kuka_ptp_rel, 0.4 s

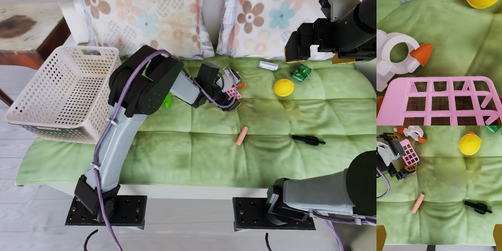R joints -13 78 97 -83 -6 -11, 278 -276 310, 45 0 -89, 0 -100 0, 93. L joints -36 137 79 27 19 18, 450 -161 18, 47 -74 -48, -87 -48 -11, 93. Camera -83 1 570, 55 1 -83, 2 -100 0

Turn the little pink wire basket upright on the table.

L: PTP_REL {A1 -0.10, A2 -0.39, A3 0.21, A4 -1.92, A5 -0.38, A6 0.03}
L: GRIP(46.4)
